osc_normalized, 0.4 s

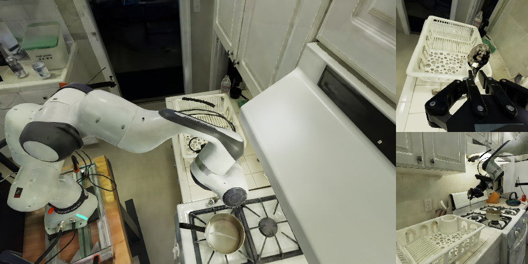R 653 -136 254, 42 74 -52, 91 -32 26, 15. Camera 328 -537 966, 28 57 -77, 90 -44 0

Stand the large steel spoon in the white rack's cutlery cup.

[0.224, 0.181, 0.022, 0.095, 0.079, -0.066, 1.00]
